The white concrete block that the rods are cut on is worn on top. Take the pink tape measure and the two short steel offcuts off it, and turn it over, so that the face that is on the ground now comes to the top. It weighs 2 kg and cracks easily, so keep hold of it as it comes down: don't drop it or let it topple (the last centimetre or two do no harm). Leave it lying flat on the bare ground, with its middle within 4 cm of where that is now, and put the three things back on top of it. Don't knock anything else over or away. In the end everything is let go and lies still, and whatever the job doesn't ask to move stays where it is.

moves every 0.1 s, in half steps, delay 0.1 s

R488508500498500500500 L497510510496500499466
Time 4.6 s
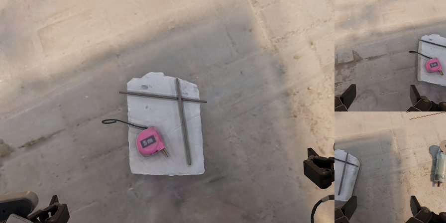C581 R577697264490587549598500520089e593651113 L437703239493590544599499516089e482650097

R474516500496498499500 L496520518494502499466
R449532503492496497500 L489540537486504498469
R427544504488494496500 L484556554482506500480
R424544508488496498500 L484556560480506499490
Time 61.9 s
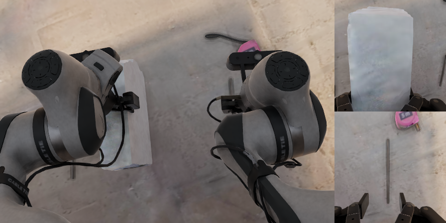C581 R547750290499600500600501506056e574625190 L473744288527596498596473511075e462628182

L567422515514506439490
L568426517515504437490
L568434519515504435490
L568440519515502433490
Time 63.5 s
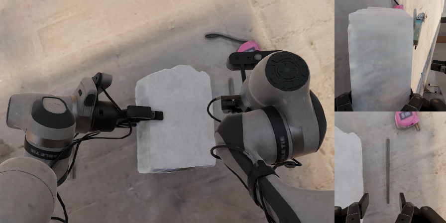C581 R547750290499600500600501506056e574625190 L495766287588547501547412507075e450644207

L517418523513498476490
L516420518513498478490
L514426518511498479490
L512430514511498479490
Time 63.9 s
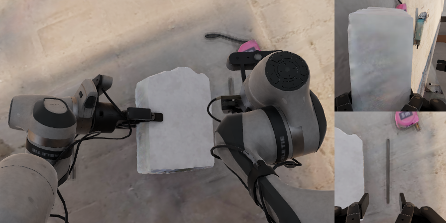C581 R547750290499600500600501506056e574625190 L495769286588547501547412505075e449646209

L513438512511496481490
L511448510508496483490
L509456507506496485490
L507466505506494487490
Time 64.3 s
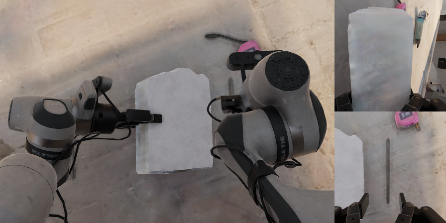C581 R547750290499600500600501506056e574625190 L494770286588547501547412502075e448646210

L506474503504494488490
L504480501503494490490
L504484501501494492490
L504488501501494492490
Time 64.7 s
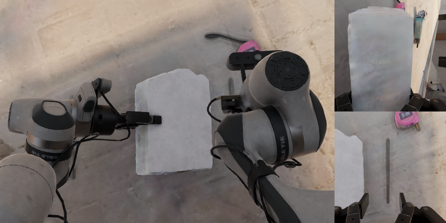C581 R547750290499600500600501506056e574625190 L494771285589546501546411501075e448647210

L502492500499494494490
L502496500499494496490
L500498500499494496490
L500502500499494496490
L500506498498494498490
L500506498498494498490
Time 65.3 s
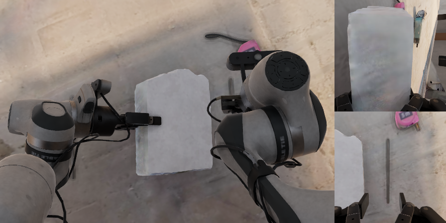C581 R547750290499600500600501506056e574625190 L494771285589545502545411500075e448647210

L500504498498494498490
L500504498498494498490
L500504498498494498490
L500504498498494498490
L500504498498494498490
L500504498
hold
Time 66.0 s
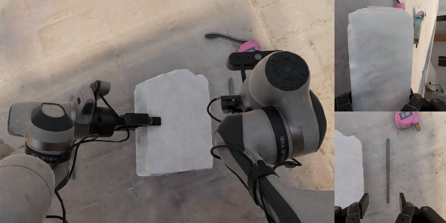C581 R547750290499600500600501506056e574625190 L494771285590545503544410501075e448647210

hold
hold
hold
L501500504
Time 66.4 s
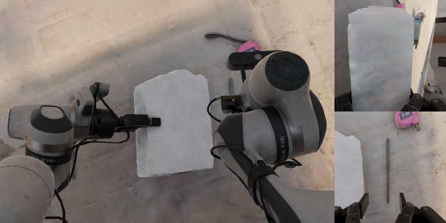C581 R547750290499600500600501506056e574625190 L494772284590544503544410502075e447647210

L501500504
L501500504500500502515
L501500504500500502515
L501500504500500502515
L503492505502502498509
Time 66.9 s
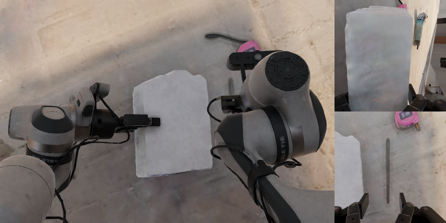C581 R547750290499600500600501506056e574625190 L494775284589546504546411504090e447647211

L503472506503502494500
L505464509505502495500
L505462509505502495500
L505462509505502495500
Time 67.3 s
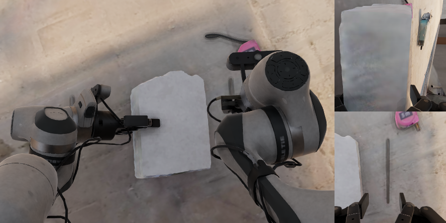C581 R547750290499600500600501506056e574625190 L493777284588547504547412505090e448648211

L505462509505502495500
L505462509505502495500
L505462509505502495500
R500514502 L503466508505502493500
R500528502 L501470506505502493500
R499556504 L497486504503502492500
R499582506 L494500501503502492500
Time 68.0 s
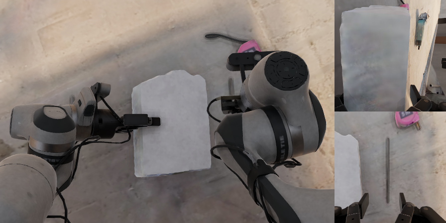C581 R547752289500600498600500506056e574625193 L494774285589545504545411503090e448648211

R499580508 L492504501503502492500
R497590508 L488512500503500492500
R499594508 L486518500503500492500
R499594508506502501500 L484522498503502490500
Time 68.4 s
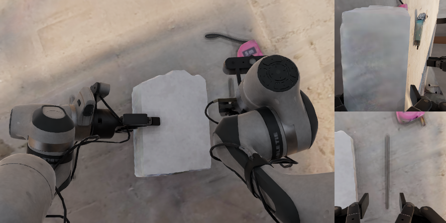C581 R547762290500600497600500506056e575627200 L494774285590544504544410504090e447648211

R501600508506502501500 L484526498503502490500
R501604508 L482528498503502490500
R499590506 L484526498503502490500
R499584506 L484526498503502490500
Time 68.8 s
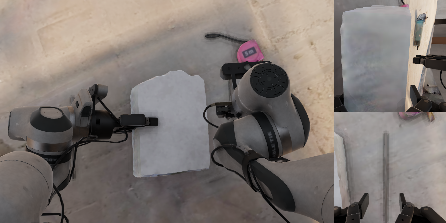C581 R547778290500600498600500506056e576632210 L492777284591542504542409504090e445651213

R497572506 L484524498503502490500
R497560508506502503500 L484522498503502490500
R497552510506502503500 L482520498505502491500
R496542512 L482518498505502493500
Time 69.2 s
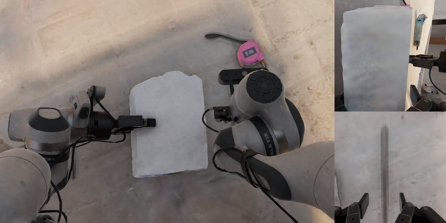C581 R547788290500600497600500506056e576636218 L491780284592540504540408504090e444654215

R498534514 L480516497505502493500
R498526514 L482514498505502495500
R498522512 L478512497505502495500
R498520512 L472510496
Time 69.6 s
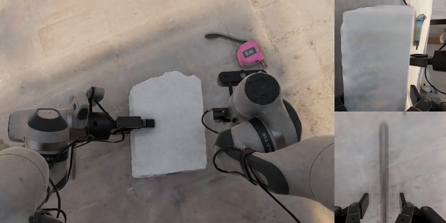C581 R547792290500600497600500506056e575638221 L491782284592539504538408504090e443656216

R499516510 L474508496
R499510510 L470508496504502499500
R499506510 L468508496
R499502510506500501500 L468506496
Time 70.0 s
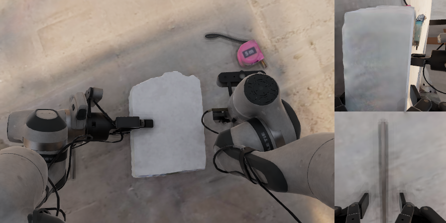C581 R547794290500600497600500506056e575639223 L490782284592538504538408504090e442656217

R499502510506500501500 L468506496
R499502508506500501500 L470506496
R499502508 L475506494
R499502508 L476506495
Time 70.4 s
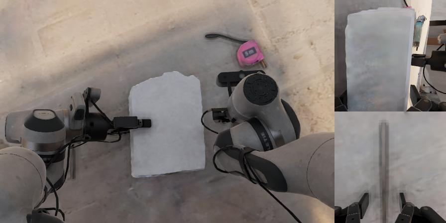C581 R547794290500600497600500506056e575639223 L489783285592538505538408504090e442656217

R499502508506502501500 L478506495
R499502508506502501500 L478506495
R499502506 L478506495
R499502504 L479506493
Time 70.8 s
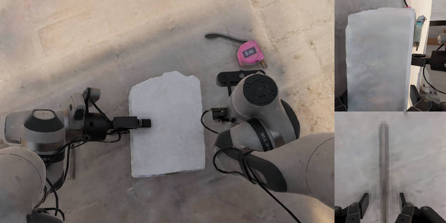C581 R547794291500600498600500506056e575640223 L488783285592538505538408504090e441657217

R499502504 L479506493
L485504494
L491502495
L495502495
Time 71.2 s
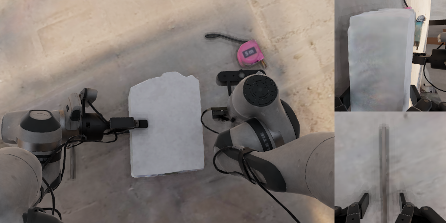C581 R547794292500600500600500505056e574640223 L486783284592538505538407503090e440657217

R501498496 L497500495
R503498496 L497500495
R503498496 L497500495
R503496496 L497500495
R501496496 L497500495
R500496498 L497500495
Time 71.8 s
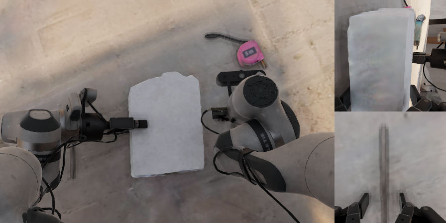C581 R547794292500600500600500505056e574640223 L486783284592538504538407502090e440657217

R500496498 L496500497
R500496498
R502496498
R502496498 L504500499
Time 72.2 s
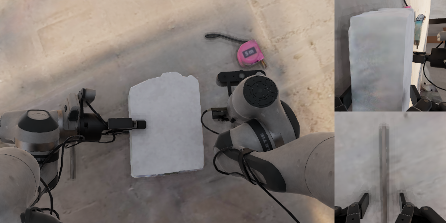C581 R547794292500600500600500505056e574640223 L485783284592538504538407502090e440657217

R502496498 L504500499
R502496498500500500460 L504500499
R502496498500500500460 L504500499
R502496498500500500460 L504500499
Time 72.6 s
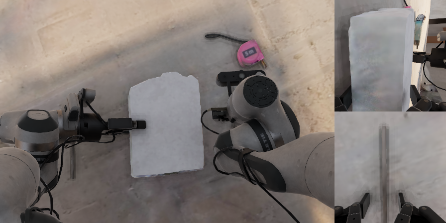C581 R547794292500600500600500505043e574640223 L485783284592538504538407502090e440657217

R502496498500500500460 L504500499
R502496498500500500467 L504500499
R503498496500500500477 L504500499
R503498496500500500486 L504500499
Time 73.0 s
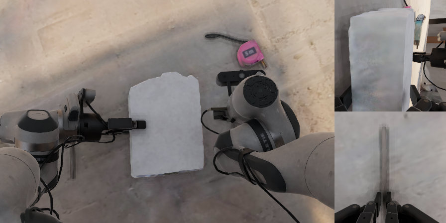C581 R547794292500600500600500505011e574640223 L485783284592538504538407502090e440657217

R501498496500500500493 L504500499
R500498498500500500493 L504500499
R500498498500500500493 L504500499
L504500499
L504500499
L504500499
L504500499
L500500498
L498500498
L488500498
L480500497500500502500
R500482500 L470500498
R500466502 L460502497
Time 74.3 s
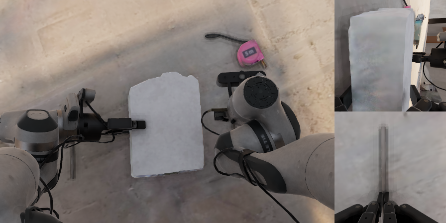C581 R547794291500600500600500505007e574639222 L485783284593538504538407501090e440658217

R496438499 L456502498
R491416495 L454500500
R489412488 L457500502
R486404486 L459500504
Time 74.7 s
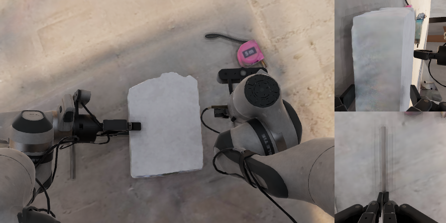C581 R546785293500600502600500504007e574635217 L481783283592538503538407502090e438658216

R484404484494496501493 L461500507499498504500
R480402481494496501493 L461514503499498508500
R465410479494496501493 L462516499496498512500
R451416477494496501493 L460514498496498514500
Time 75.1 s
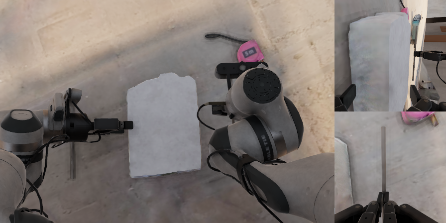C581 R543772292500600503600500504007e574630207 L476780283593536503536407500090e437658216

R450436479494496501493 L464512497496498516500
R432458479494498501493 L458504498495498522500
R418478479494498501493 L452498497496496528500
R406490479494500503493 L450496497496496532500
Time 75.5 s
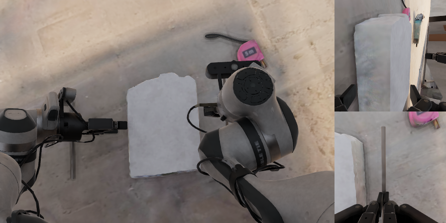C581 R535764289500600503600499506007e572628201 L472778283592540502540408500090e437655214

R398500480492500503493 L446500495495494540500
R396504482492502503493 L447508491496494546500
R401510486492502501493 L453514489496494546500
R410526492492502501493 L449520487495494554500
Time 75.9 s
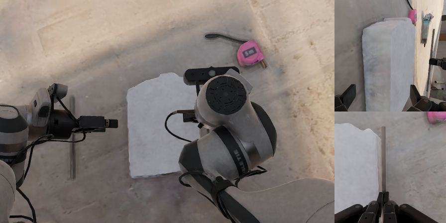C581 R524763286500600503600500506007e570628200 L466776284586550502550414500090e439651211

R422540495492502501493 L444526484496494560500
R447554503492502499493 L436528483495494566500
R464564509494500499493 L433524485497494568500
R476558515 L431520484499494568500
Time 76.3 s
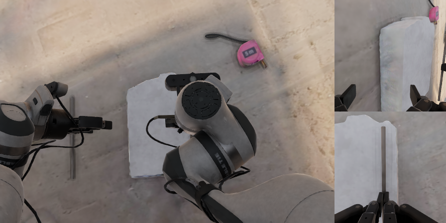C581 R514768283500600501600500505007e567630205 L457777282569572500572431502090e446643205

R481550518 L429518484499494568500
R483534518 L428516484501494567500
R485520518 L427514486501494567500
R484512516 L429512488503494565500
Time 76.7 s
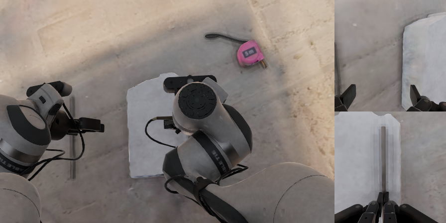C581 R514773283500600500600500505007e567632209 L449779281548588498588452502090e452639201

R484508516 L437510491504494559500
R484508516 L448508495506494547500
R486508514 L456506496506494541500
R486508514 L460504498507496535500
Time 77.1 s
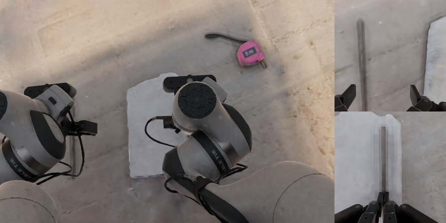C581 R514773283500600500600500505007e567632209 L441780279524597496597476503090e457636198

R486508514 L465502501508496531500
R486508514 L469502504508498529500
R486510514 L475500507509498525500
R486510514 L477500507509498523500
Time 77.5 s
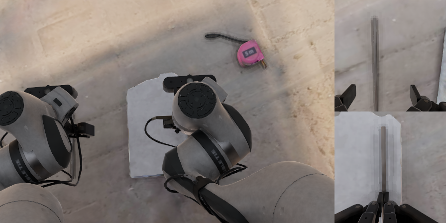C581 R514773283500600500600500505007e567632209 L437781278511599495599489504090e459635197

R488510513 L479500509509498523500
R490508511 L484498510509498519500
R493508509 L490498511510498514500
R493506507 L496498512511498508500
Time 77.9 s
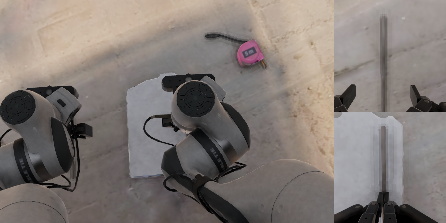C581 R513773284500600500600500505007e566633210 L434781277502600494600498504090e460635197

R493504505 L498498512511500506500
R493504505 L498498514511500506500
R495504505 L498498514511500506500
R495504503 L498498514511500506500
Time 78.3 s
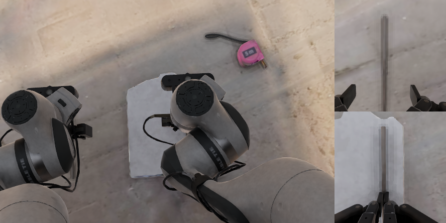C581 R512774284499600500600501505007e566633211 L434781277502600494600498504090e460635197

R497504504 L498498514511500506500
R497502504 L498498514511500506500
R497502504 L500496512511500506500
R497502504 L501496510510500503500
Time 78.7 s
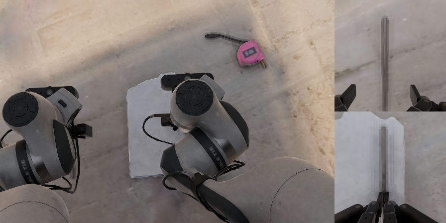C581 R512774285499600500600501505007e566633211 L433781277501600496600499504090e460635197

R498502502 L501496508506500503500
L499496506
L497496508
L497496508
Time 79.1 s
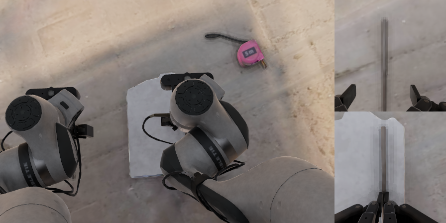C581 R512774285499600500600501506007e566633211 L434781278500600498600500504090e461634196

L497498508
L497498508
L497498508
L497498508
L497498508
L497498506
hold
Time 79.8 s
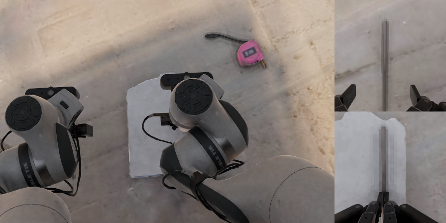C581 R512774285499600500600501505007e566634212 L433781278499600499600501504090e461634196

hold
hold
hold
R502500500500500500540 L500500500500500500466
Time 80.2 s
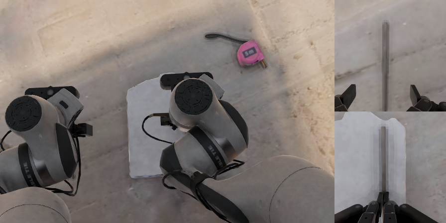C581 R512774285499600500600501506007e566634212 L433781279499600499600501504090e461634196

R502500500500500500540 L500500500500500500466
R502500500500500500540 L500500500500500500469
R500500498500500500540 L500500500500500500479
R500500498500500500540 L500500500500500500490
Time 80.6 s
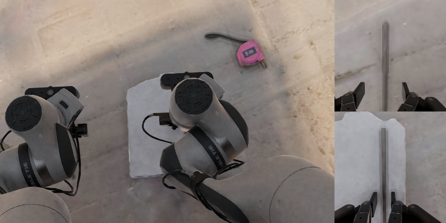C581 R512774285499600500600501505032e566634212 L433781279499600499600501504061e461634196

R500500498500500500540
R500500498500500500540
R500500498500500500535
R500500498500500500526
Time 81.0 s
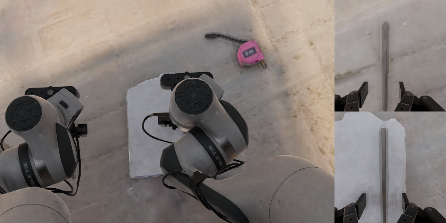C581 R512774285499600500600501505072e566634212 L433781279499600499600501504055e461634196

R500500498500500500517
R502500498500500500508
hold
hold
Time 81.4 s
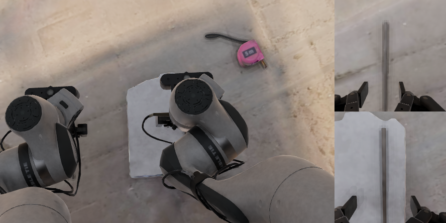C581 R512774285499600500600501505089e566633211 L433781279499600500600501504055e461635197

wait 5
R502484498 L500512500
R502468498 L500524502
R516448512500496500500 L500544502
R529428524498494500500 L499564506500502498500
R549434543498488500500 L501572508
R561450557498484502500 L501574508
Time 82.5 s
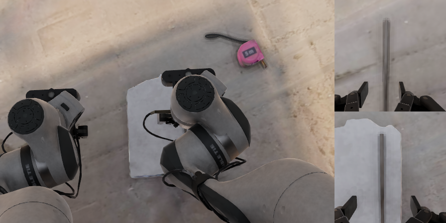C581 R515768288501600502600499507090e567632209 L433785278498600500600502504055e461636199

R566470562495482503500 L501566510
R566486564494482503500 L498554512
R564494565494480503500 L498542516
R559498569494480503500 L498534518
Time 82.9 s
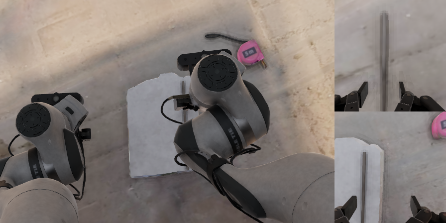C581 R525764297501600502599498513089e570631209 L433791277498600499600502504055e461639203

R539502554493484505500 L500526518
R539504556495484505500 L500522518
R542504560495482505500 L500520518
R551504568495480503500 L500518516
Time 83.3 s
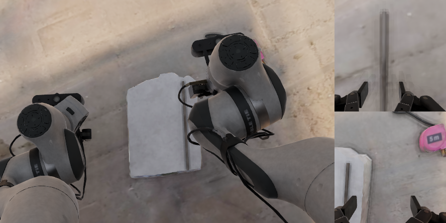C581 R534763306501600502598499520089e572633213 L433793277498600499600502504055e461640204

R541504556495484503500 L500518516
R544504561495484503500 L500520516
R548504563495482503500 L500520516
R557502572495480503500 L500520516
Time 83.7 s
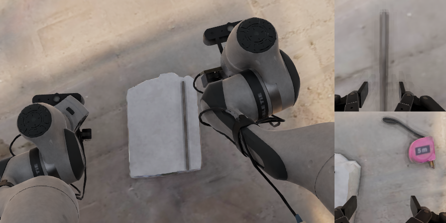C581 R541763313501600502597499526089e574635216 L433793277498600499600502504055e461640204

R544502559495482503500 L498518516
R548504563495482503500 L498518516
R550506565495480503500 L498518514
R551506570496480501500 L498514512
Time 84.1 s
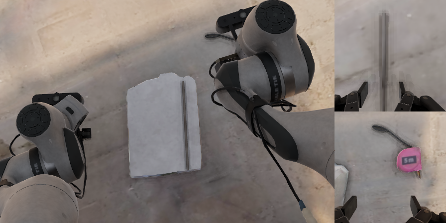C581 R550763321500600501594499533089e577638221 L433793278498600500600502504055e460640205

R544506561498484502500 L500512512
R537514554498486502500 L501512510
R528520544497486504500 L501510510
R525524540498486502500 L501512510
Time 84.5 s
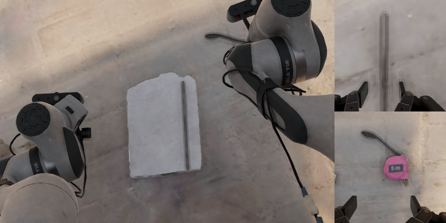C581 R557764329500600501593499537089e579641226 L433794278498600500600502504055e460640205

R521522535498488502500 L501510510
R520520533498488502500 L501510510
R513514526497490504500 L501510510
R509514521497492504500 L501512508
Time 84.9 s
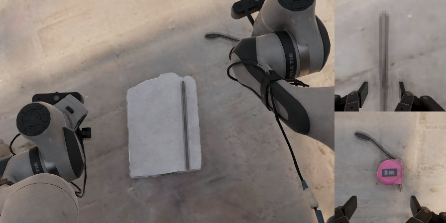C581 R560767332501600501592499540089e580644228 L433794278498600500600502504055e460640205

R506514517498492502500 L501512508
R504518515498492502500 L499510508
R504520515498494502500 L499508508
R504518515498494502500 L499508508
